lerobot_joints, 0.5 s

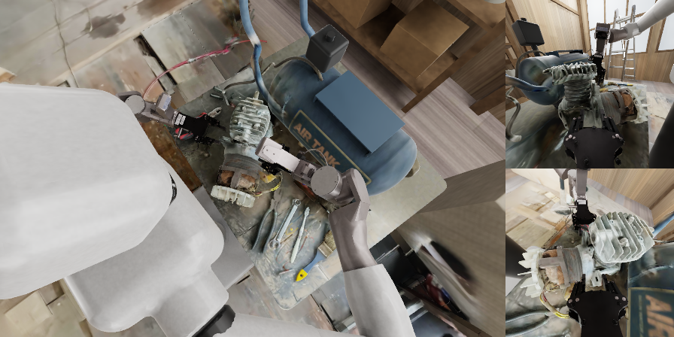R joints 69 50 -90 -110 30 11 43, 315 18 160, -9 73 -68, 92 33 23, 39. L joints 51 42 -6 -111 -28 -33 -44, 247 161 145, 51 -86 -5, -86 -50 -9, 38. Camera 128 -148 896, 17 21 -96, 77 -63 0
{"right_j1.pos": 68.7, "right_j2.pos": 50.4, "right_j3.pos": -90.3, "right_j4.pos": -109.9, "right_j5.pos": 29.6, "right_j6.pos": 10.6, "right_j7.pos": 43.4, "right_grip.pos": 55, "left_j1.pos": 51.1, "left_j2.pos": 42.4, "left_j3.pos": -5.9, "left_j4.pos": -110.9, "left_j5.pos": -28.0, "left_j6.pos": -33.1, "left_j7.pos": -43.9, "left_grip.pos": 55}

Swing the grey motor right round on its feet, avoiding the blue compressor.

{"right_j1.pos": 58.9, "right_j2.pos": 58.0, "right_j3.pos": -86.9, "right_j4.pos": -116.7, "right_j5.pos": 34.8, "right_j6.pos": 10.3, "right_j7.pos": 34.8, "right_grip.pos": 51, "left_j1.pos": 44.8, "left_j2.pos": 50.8, "left_j3.pos": -7.2, "left_j4.pos": -109.7, "left_j5.pos": -31.3, "left_j6.pos": -29.3, "left_j7.pos": -49.8, "left_grip.pos": 51}
